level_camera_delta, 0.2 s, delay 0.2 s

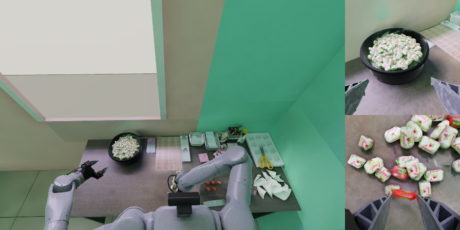R 73 1165 276, 0 100 0, 70 0 71, 31. L -457 1018 405, 40 58 71, 87 2 -49, 83. Camera 1220, 0 77 63, 100 -1 0

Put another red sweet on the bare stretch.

R593500542500509499469
